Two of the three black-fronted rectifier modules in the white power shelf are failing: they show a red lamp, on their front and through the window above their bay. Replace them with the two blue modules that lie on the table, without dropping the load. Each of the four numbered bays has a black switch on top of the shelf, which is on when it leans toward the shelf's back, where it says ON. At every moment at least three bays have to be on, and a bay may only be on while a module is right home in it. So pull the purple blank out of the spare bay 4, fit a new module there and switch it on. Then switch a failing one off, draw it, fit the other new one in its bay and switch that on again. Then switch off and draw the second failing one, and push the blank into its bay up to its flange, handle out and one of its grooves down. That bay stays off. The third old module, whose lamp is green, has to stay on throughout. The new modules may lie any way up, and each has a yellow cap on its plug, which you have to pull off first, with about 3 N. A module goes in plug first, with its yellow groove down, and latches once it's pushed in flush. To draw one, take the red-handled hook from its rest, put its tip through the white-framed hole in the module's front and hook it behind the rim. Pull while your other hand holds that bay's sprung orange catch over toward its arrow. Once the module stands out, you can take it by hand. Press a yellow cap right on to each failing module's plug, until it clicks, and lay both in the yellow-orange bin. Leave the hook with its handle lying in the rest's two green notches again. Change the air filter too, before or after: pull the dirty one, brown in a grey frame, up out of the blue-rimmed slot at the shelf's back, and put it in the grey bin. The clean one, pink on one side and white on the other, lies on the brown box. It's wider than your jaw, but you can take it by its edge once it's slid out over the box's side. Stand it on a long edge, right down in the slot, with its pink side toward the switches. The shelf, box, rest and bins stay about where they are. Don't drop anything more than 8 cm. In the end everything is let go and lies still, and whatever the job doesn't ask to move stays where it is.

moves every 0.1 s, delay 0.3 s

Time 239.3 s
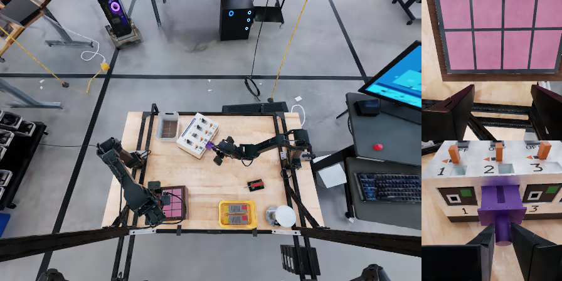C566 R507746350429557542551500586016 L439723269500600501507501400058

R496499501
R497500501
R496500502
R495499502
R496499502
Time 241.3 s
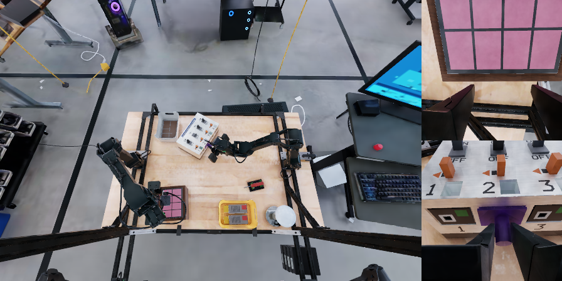C566 R500747354430557542551499586016 L439723269500600501507501400058

hold
hold
R499500500500500500525
R499499500500500500525
R500500500500500500519
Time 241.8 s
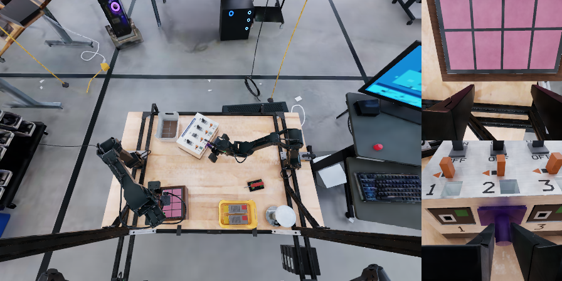C566 R500747354429557542551500586016 L439723269500600501507501400058

hold
hold
hold
hold
R500477499
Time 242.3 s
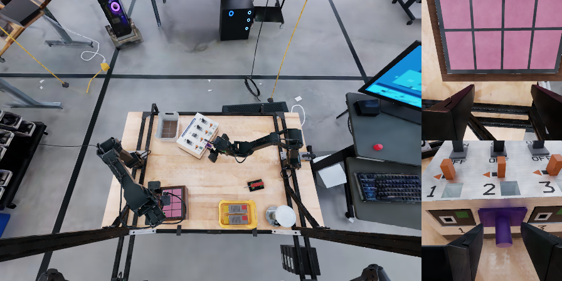C566 R500746354429557542551500586039 L439723269500600501507501400058

R501453499
R500464499
R500487499
hold
hold
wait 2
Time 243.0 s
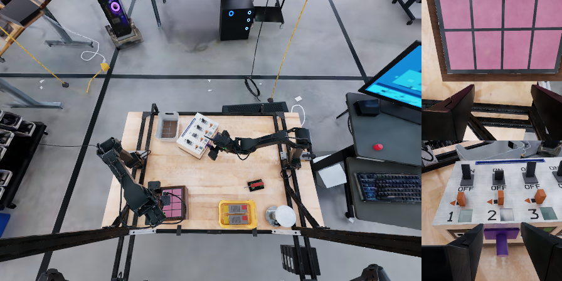C566 R500735354429557542551500586039 L439723269500600501507501400058

L500502500500500500505
L500504500500500501505
L500505500
L500506500
L501506500
L500506500
L500505500
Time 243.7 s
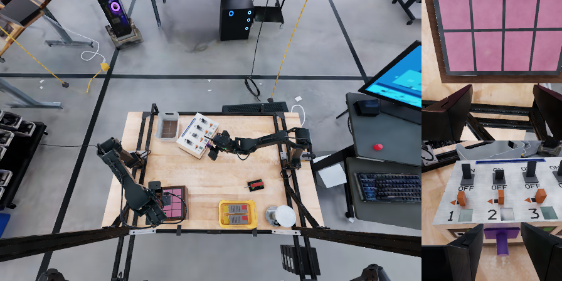C566 R500735354429557542551499586039 L439724269500600501507501400063

L500505500
L500505500
L499506500
L500505500
L500505500
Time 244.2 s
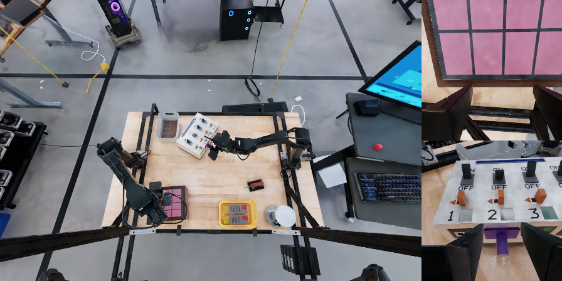C566 R500735354429557542551499586039 L440727269500600501507501400063

L500506500
L500506500
L500505500
L499505500
L500500500
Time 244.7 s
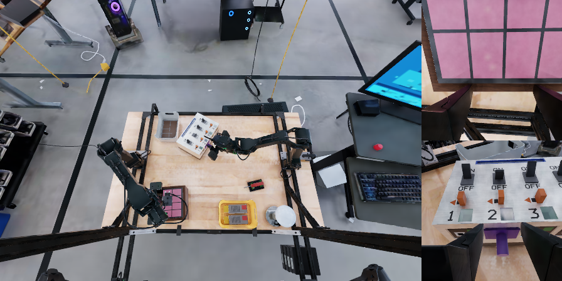C566 R500735354429557542551499586039 L440729269500600501507501400063

hold
L500500500
hold
L500499500499500500500
L500498499
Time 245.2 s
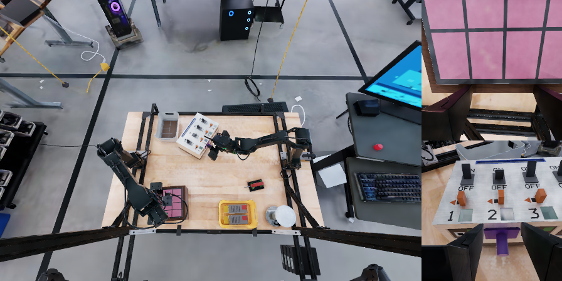C566 R500735354429557542551499586039 L440729269500600501507501400063

L501499500
L503500500
L504500500
L506500500
L506500500
L505500501
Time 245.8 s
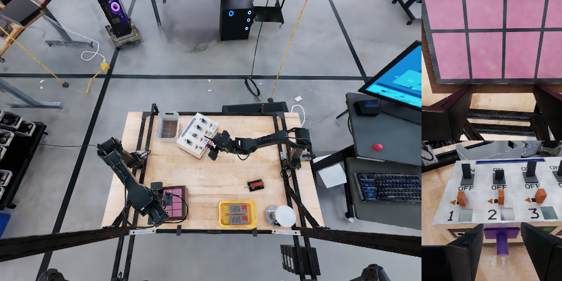C566 R500735354429557542551499586039 L440729269500600500507500400063

L504500501
L504500500
L505501500
L506500500
L505501500
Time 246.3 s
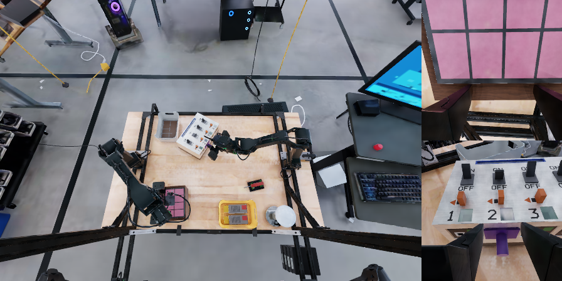C566 R500735354429557542551499586039 L443729269500600500507500400063

L505500500
L504500500
L505500500
L505500500
L505500501
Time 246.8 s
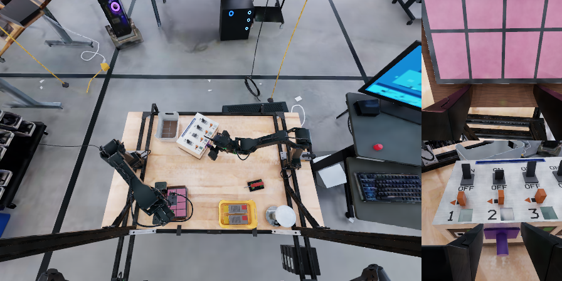C566 R500735354429557542551499586039 L445729269500600500507500400063

L505500501
L506500500
L505500500
L505500500
L505500500
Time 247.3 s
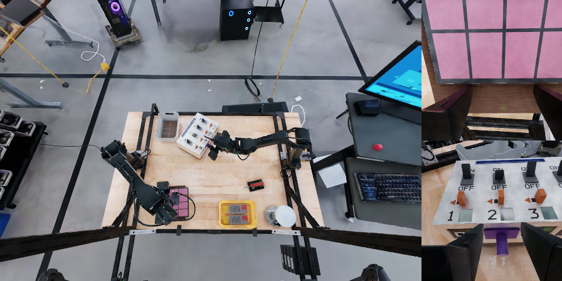C566 R500735354429557542551499586039 L448729270500600500507500400063

L505501501
L505500500
L505500501500500499500
L504500500
hold
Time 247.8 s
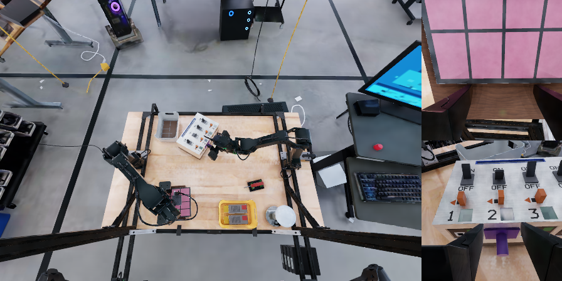C566 R500735354429557542551499586039 L450729270500600500507500400063

hold
L500499500
L499496500
L499495500
L500495500
L500494500
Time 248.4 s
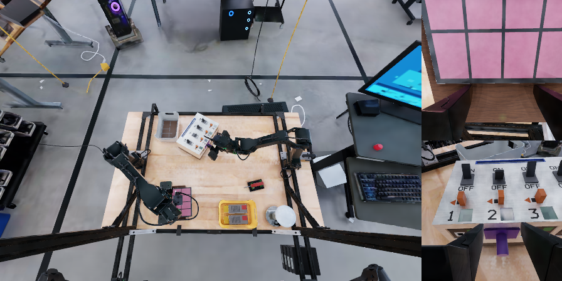C566 R500735354429557542551499586039 L451729270501600500506500400063

L500495500
L500495500
L499495501
L499495500
L499495500
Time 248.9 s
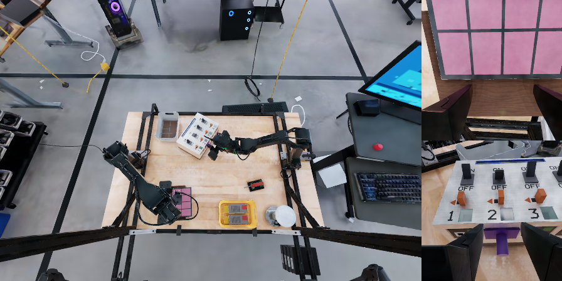C566 R500735354429557542551499586039 L451726270500600500506500400063

L500495500
L500495500
L500496500
hold
hold
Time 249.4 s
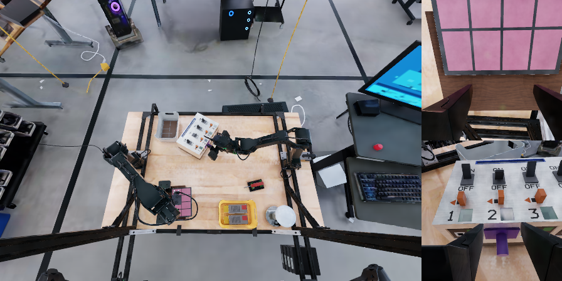C566 R500735354429557542551499586039 L451724270500600500506500400063

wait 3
L502499501498499500500
L508495505495496499500
L517489512491492497500
L523483519487489495500
L530477526483485493500
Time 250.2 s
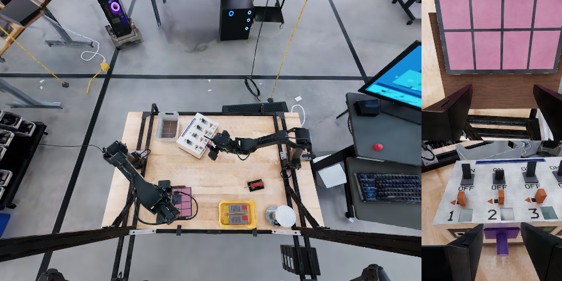C566 R500735354429557542551499586039 L451723270501600499508499400063

L533472534481483490500
L534466542480482486500
L532461549481481483500
L528456555482481480500
L522454559484481477500
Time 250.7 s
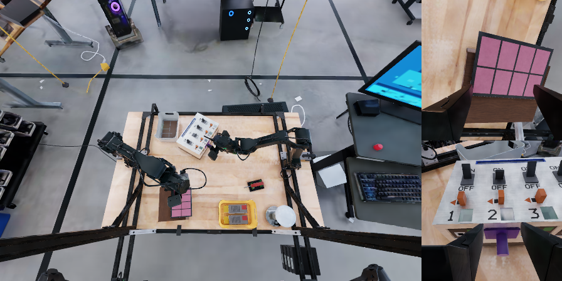C566 R500735354429557542551499586039 L465712283517595475529471409063

L513453561486482475500
L505453561490483474500
L496455557494485475500
L490459552498486476500
L486463544500488478500
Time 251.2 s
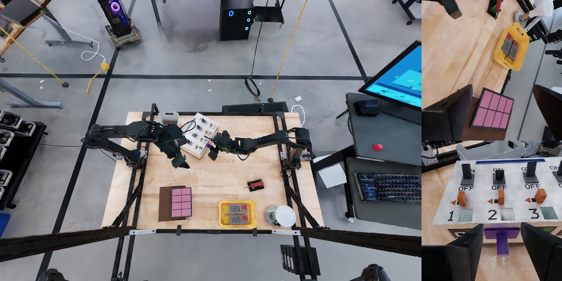C566 R500735354429557542551499586039 L476689312561571463536434434063

L484468535502490481500
L484475527503492485500
L487482519503493489500
L492491510502496494500
L497497503
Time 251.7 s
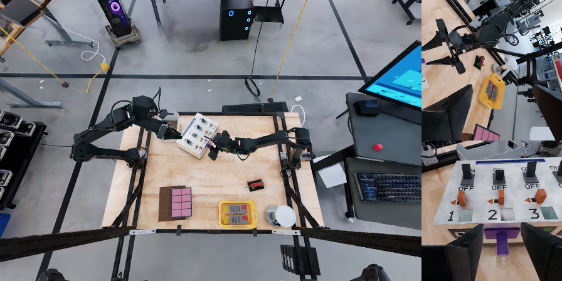C566 R500735354429557542551499586039 L470670335589541479522422442063

hold
hold
hold
hold
R499500497498499503500
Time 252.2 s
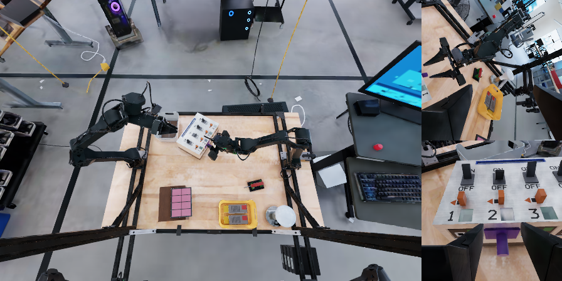C566 R500735354429557542551499586039 L468666339593534484519422441063

R494498486493499508500
R488497470486498514500
R485494457479497518500
R486492448475496520500
R489490444472494520500
R493490445472493519500
R497489452474494516500
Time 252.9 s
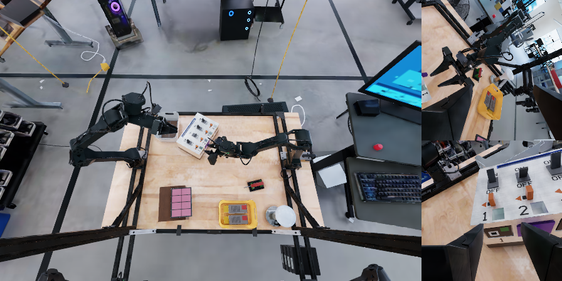C566 R496733342418549529547528584039 L468666339593534484519422441063

R500491461479494511500
R500494475487496506500
R501498489495498502500
R500500497
hold
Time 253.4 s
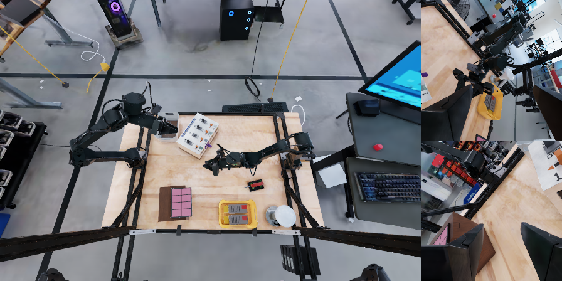C566 R493728319406533505528569567039 L468666339593534484519422441063

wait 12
R498499496497499501500
R491498483491497504500
R483497466483493507500
R479497451475490509500
R479497442471488510500
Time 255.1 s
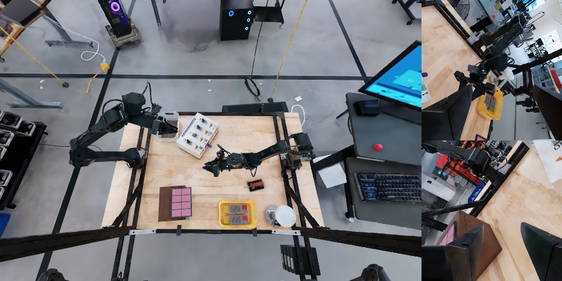C566 R493728316405531501525574563039 L468666339593534484519422441063

R483498437469486509500
R489500438470485506500
R495501445473485504500
R499501456479487503500
R501501473487492502500
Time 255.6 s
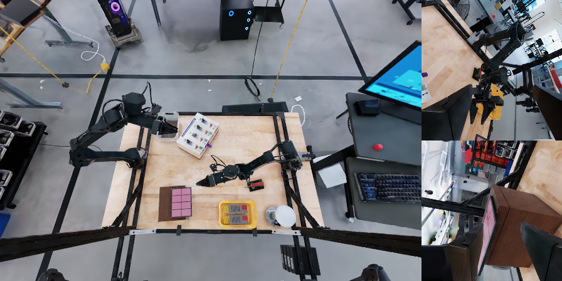C566 R484727290404511475505597525039 L468666339593534484519422441063

R501500490494497500500
R500500497
hold
hold
hold
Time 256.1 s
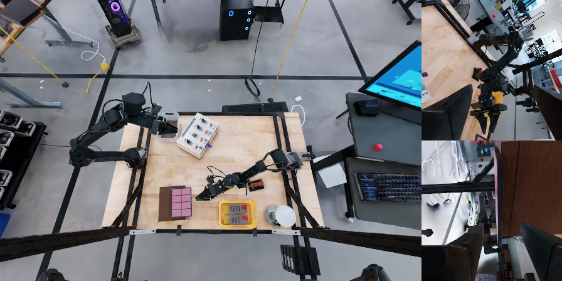C566 R484728274409500459500600500039 L468666339593534484519422441063

hold
R495499498
R489497496501500501500
R491498496
R491500496
R489499495
R487498494
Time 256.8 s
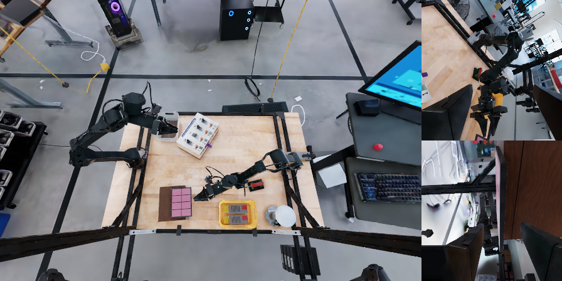C566 R481727273409500459500600500039 L468666339593534484519422441063

R488499495
R492499497
R497499499500500500460
R499501499500500500460
R499501500500500500473
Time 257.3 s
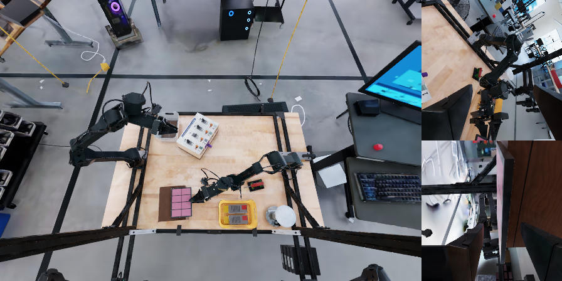C566 R476728271409500459500600500039 L468666339593534484519422441063

R500500500500500500494
R500498500500500500495
R500500500500500500495
hold
R501477500
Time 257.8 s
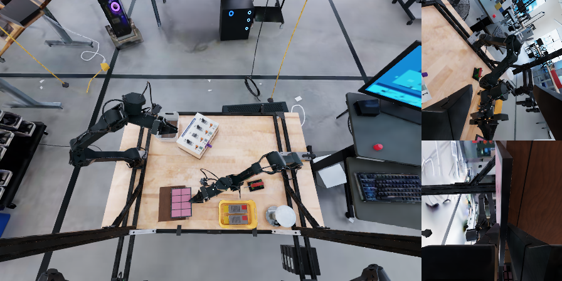C566 R475728271409500459500600500006 L468666339593534484519422441063

R501455500
R501464501
R500486501
hold
hold
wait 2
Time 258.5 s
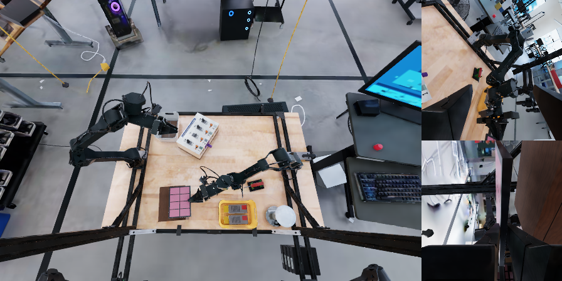C566 R475717271409500459500600500006 L468666339593534484519422441063

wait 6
R500495507502501502495
R500481525506506506495
R502465551512513511495
R508451571517519515495
R516444584521523517495
R524445587523525516495
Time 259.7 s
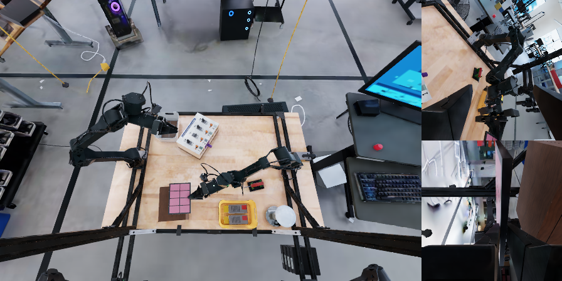C566 R475712277407498464496600506006 L468666339593534484519422441063

R531449583523526514495
R534456571520525511495
R531467555516520508495
R520480532511512505495
R509492513505505502495
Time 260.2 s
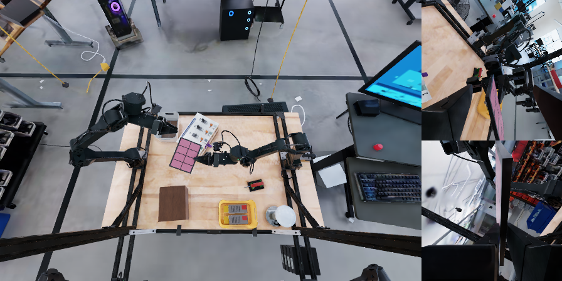C566 R485685318402478498480586546006 L468666339593534484519422441063

R502498501
hold
hold
hold
hold
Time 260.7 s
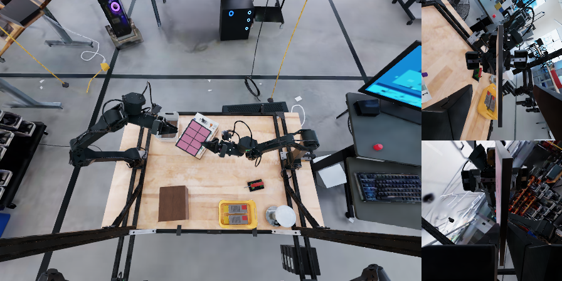C566 R491678329404472509483578560006 L468666339593534484519422441063

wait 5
L504501499500500500473
L508503499500500500473
L510504498500500500482
L509504498
L507503498
L507503499
L505502499
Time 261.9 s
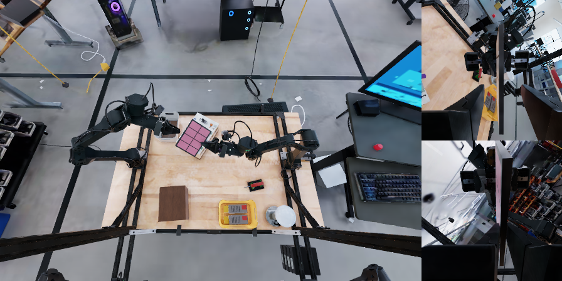C566 R491678329404472509482578560006 L470667338593534484518422440037

L504502499
L504501499
L505503499
L505502499
L505502499
